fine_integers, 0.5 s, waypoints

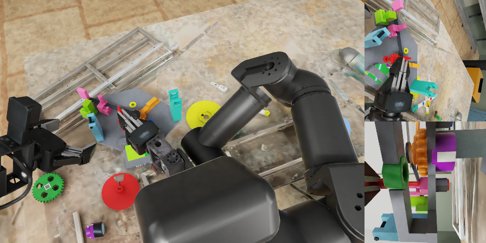R 452 56 232, 93 38 -3, -38 93 1, 7. L 376 160 327, 50 -65 -57, -80 -61 -1, 106. Camera 12 44 877, 48 -18 -86, -35 -94 0
45228,5623,23229,-3016,15784,3084,661,37615,16035,32723,22185,-11028,11567,10627

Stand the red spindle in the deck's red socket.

45163,5804,22627,-3033,15671,3092,0,37609,16045,32700,22186,-11038,11569,10660
